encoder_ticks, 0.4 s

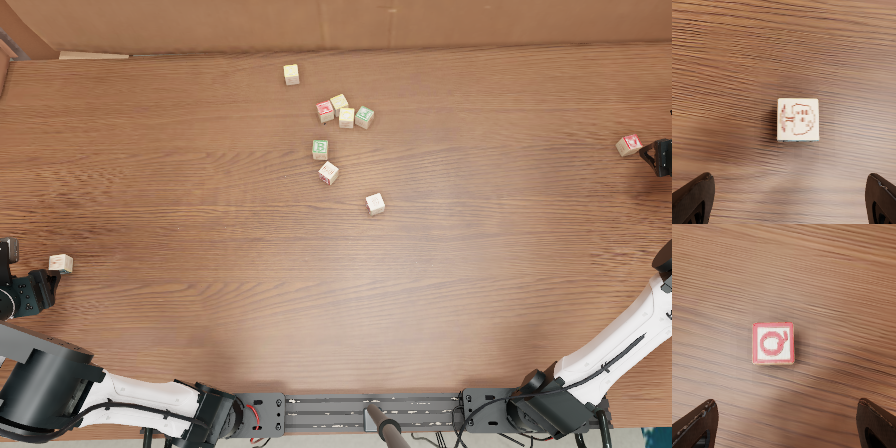R joints -42 139 119 -52 -28 -51, 451 -563 79, 54 14 -83, 23 -97 -1, 69. L joints 68 109 71 -34 30 56, 232 595 81, 57 5 -82, 12 -99 2, 70. Camera 23 37 903, 34 2 -94, -2 -100 -3
1565,3633,3405,1453,1726,1466,69,2826,3294,2860,1661,2388,2681,70

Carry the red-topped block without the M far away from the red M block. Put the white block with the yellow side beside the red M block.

done
